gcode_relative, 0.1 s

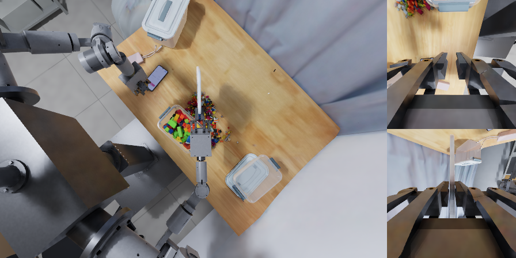R 410 -98 296, 64 77 -5, -77 64 -2, 11. L 286 165 244, 1 0 -100, -99 -10 -1, 17. Camera 263 -215 1100, 9 9 -99, 75 -66 1

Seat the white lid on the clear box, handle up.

T1 G91 G1 X-17.2 Y-5.7 Z-0.9 A6.3 B8.5 C-0.9 S0.0
T2 G91 G1 X0.9 Y-0.8 Z1.3 A0.0 B0.0 C0.0 S17.6
